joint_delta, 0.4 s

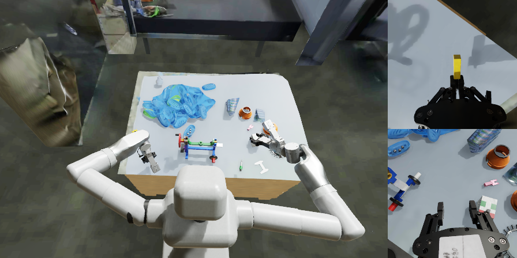R joints 47 100 -56 -116 82 26 16, 438 -316 239, 66 42 -62, 54 -84 0, 40. L joints -99 62 123 -104 9 -15 -65, 353 295 48, -3 0 -100, -55 83 2, 4. Camera -122 19 1243, 51 1 -86, 3 -100 1

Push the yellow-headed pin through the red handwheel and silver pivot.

R490484475553436373628486 L470505457500389507483496
